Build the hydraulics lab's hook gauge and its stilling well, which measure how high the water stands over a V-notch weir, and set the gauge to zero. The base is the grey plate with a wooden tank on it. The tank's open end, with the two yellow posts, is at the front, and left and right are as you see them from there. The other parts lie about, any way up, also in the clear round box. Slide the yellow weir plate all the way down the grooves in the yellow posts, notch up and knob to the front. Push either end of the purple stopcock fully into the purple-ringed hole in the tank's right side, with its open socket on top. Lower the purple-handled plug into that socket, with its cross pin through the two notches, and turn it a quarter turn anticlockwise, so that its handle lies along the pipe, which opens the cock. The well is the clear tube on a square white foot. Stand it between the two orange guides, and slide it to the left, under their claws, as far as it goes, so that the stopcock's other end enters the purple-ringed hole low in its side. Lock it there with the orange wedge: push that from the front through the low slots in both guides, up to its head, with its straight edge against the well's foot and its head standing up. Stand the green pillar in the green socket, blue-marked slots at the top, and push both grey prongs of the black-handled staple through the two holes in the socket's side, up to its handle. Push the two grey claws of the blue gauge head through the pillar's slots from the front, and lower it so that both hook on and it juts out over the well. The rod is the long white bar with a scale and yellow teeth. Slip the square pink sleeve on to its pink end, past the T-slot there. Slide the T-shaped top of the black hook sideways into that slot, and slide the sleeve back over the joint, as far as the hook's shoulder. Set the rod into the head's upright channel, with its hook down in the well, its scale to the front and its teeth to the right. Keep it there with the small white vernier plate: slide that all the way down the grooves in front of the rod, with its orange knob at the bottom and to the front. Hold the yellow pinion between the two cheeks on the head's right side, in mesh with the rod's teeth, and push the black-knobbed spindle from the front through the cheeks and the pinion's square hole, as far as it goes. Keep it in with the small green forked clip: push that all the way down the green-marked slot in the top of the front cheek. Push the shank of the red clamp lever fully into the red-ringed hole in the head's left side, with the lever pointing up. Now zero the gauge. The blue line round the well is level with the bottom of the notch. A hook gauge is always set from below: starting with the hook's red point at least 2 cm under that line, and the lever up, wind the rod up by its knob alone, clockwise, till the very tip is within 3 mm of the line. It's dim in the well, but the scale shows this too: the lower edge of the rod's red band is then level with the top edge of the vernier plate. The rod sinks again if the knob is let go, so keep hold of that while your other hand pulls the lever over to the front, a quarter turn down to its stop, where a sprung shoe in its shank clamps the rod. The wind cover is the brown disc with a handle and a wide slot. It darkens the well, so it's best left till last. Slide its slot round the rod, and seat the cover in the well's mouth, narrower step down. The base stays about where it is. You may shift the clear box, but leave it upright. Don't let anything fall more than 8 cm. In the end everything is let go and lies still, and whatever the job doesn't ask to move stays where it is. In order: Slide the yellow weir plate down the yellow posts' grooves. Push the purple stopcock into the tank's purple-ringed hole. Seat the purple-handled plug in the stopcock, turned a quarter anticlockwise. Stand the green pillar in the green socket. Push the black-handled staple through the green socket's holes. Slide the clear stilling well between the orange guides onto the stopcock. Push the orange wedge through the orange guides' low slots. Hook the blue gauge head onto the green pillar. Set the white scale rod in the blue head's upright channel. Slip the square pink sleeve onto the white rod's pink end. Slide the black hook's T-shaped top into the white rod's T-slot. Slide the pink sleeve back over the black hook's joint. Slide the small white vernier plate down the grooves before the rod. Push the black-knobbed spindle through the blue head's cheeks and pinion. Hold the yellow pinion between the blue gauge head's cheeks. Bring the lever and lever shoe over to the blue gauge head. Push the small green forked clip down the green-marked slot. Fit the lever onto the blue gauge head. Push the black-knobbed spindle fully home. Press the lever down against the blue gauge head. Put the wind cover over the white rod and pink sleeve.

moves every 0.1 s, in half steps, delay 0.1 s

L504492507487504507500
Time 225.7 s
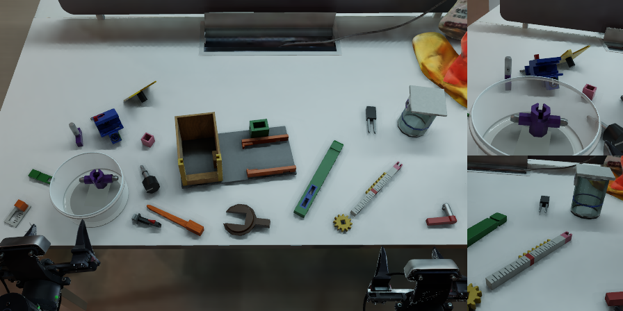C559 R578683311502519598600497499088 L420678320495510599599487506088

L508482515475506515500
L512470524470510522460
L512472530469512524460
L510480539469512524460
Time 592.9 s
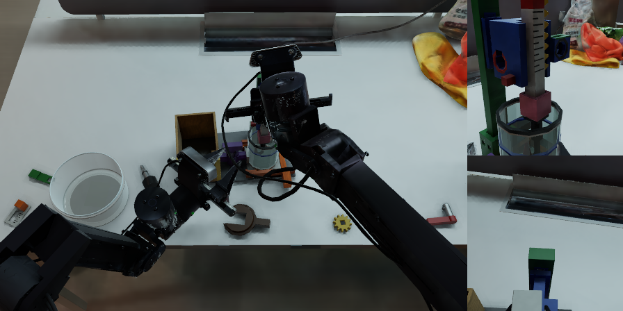C559 R515643372486545588599501515014 L498675355567496574574497433041

R503494505
R505496503
R502496501
R502496501
R502496501
R502496501
R502496501
hold
R503498495504502499490
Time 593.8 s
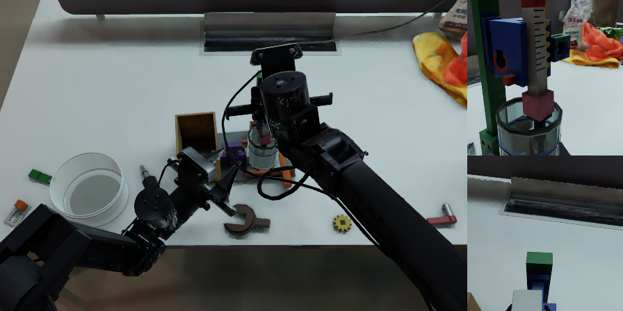C559 R515642372487544589599501514014 L498675355567496574574497433041

R501498489508502500490
R502498485508500500490
R503498481508498500490
R501500479508498500490
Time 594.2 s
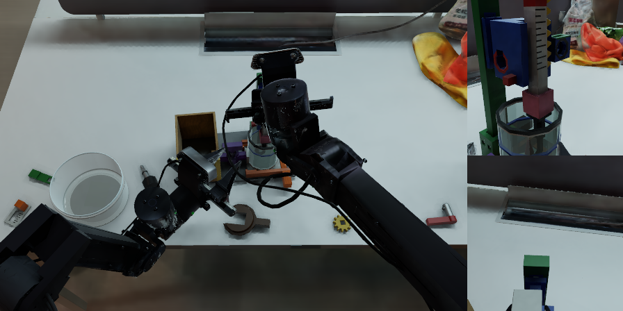C559 R516642372489538592599500512014 L498675355567496574574497433041

R494506475506496500490
R488512478500494498490
R488512485495492497490
R488512486493492498490
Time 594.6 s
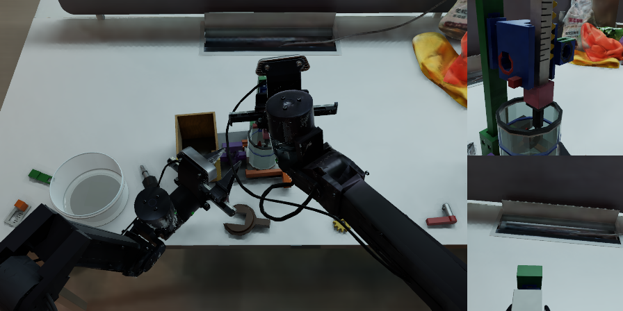C559 R518641370490532594600500510014 L498675355567496574574497433041

R488512486493492498490
R488512486494492500490
R488512486494492500490
R489510488494492500490
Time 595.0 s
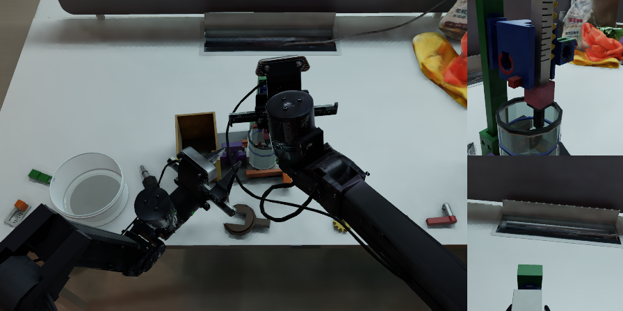C559 R518641370490532594599500511014 L498675355567496574574497433041

R492510494496496499490
R497508497
R500506498
R500504498
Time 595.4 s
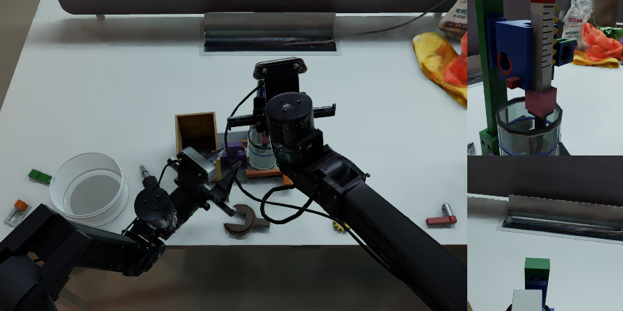C559 R516642369488534593599500513014 L498675355567496574574497433041

hold
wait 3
R504498501
R506496500500498502490
R507496502501498504490
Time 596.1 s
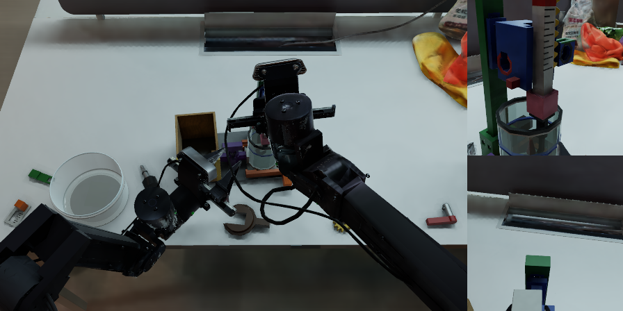C559 R516642369487534593599500513014 L498675355567496574574497433041

R507498504
R504498507
R501496510
R500496508
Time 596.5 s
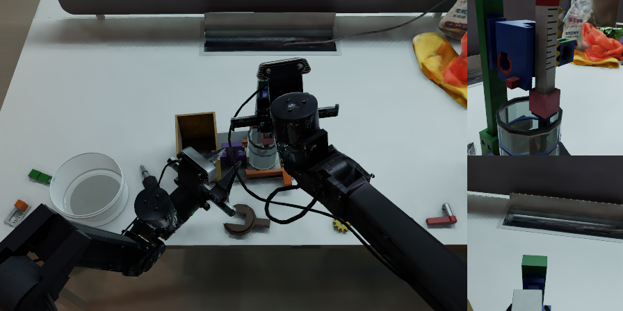C559 R518642369486534593599501514014 L498675355567496574574497433041

R500496506
R500500506
R500500506
R499500504
R499498504
